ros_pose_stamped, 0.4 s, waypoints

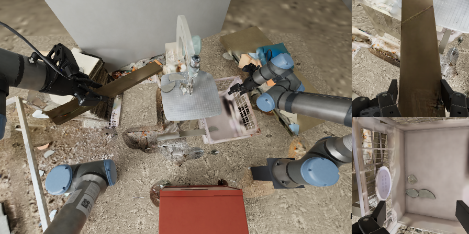R 461 -308 383, 5 34 -94, 16 -93 -33, 87. L 283 327 705, 27 -44 -85, -86 -52 0, 56. Camera 1 74 1143, 38 -2 -92, -3 -100 1
right_pose: {position: {x: 0.4607, y: -0.3082, z: 0.3833}, orientation: {x: -0.982, y: -0.076, z: -0.036, w: 0.170}}
right_gripper: {position: 0.0871}
left_pose: {position: {x: 0.2829, y: 0.3266, z: 0.7054}, orientation: {x: 0.838, y: -0.474, z: 0.235, w: 0.132}}
left_gripper: {position: 0.0564}

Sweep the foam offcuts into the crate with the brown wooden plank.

right_pose: {position: {x: 0.4608, y: -0.3082, z: 0.3834}, orientation: {x: -0.982, y: -0.076, z: -0.036, w: 0.169}}
left_pose: {position: {x: 0.3463, y: 0.3294, z: 0.7109}, orientation: {x: 0.779, y: -0.575, z: 0.206, w: 0.145}}
left_gripper: {position: 0.0163}
